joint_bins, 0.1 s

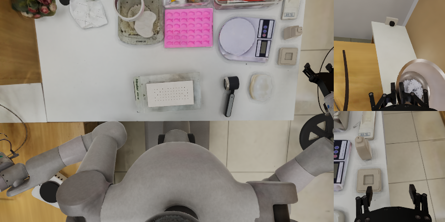R joints -28 21 50 -111 3 51 50, 318 -519 111, 71 -3 -71, -4 -100 0, 70. L joints -14 8 -100 -109 12 58 -29, 57 764 183, 30 84 -45, 93 -15 34, 7. Camera 304 -2 863, -19 5 -98, -2 -100 -5

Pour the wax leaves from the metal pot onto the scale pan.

128 128 128 128 128 128 128 255 152 128 136 130 123 128 105 0
